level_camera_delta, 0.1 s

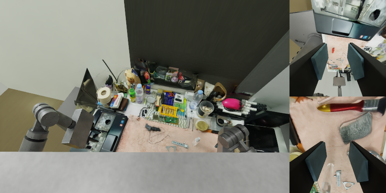R 402 782 173, 12 99 -4, -34 0 -94, 39. L -238 682 219, 41 91 -3, 9 0 100, 34. Base. Camera 875, 1 83 56, 100 -1 0

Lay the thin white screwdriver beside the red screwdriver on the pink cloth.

R542493499502542500501 L500500500500500500499
